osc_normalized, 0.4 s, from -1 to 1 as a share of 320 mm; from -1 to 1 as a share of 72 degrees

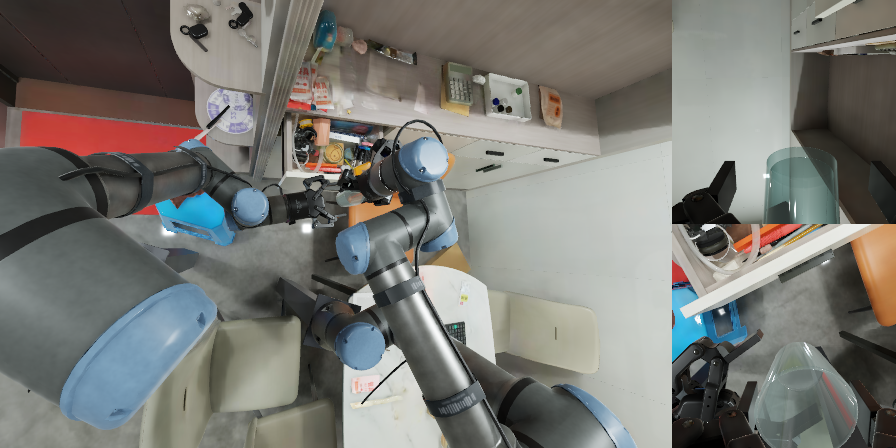R 373 -170 420, 0 0 -100, -9 -100 0, 63. L 368 -165 361, 50 -86 0, 86 50 0, 88. Camera 143 60 1086, 19 -30 -94, 29 -89 34

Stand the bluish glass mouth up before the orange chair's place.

[0.007, -0.009, 0.021, 0.000, 0.000, 0.000, 0.10, 0.000, 0.000, 0.000, 0.000, 0.000, 0.000, -1.00]
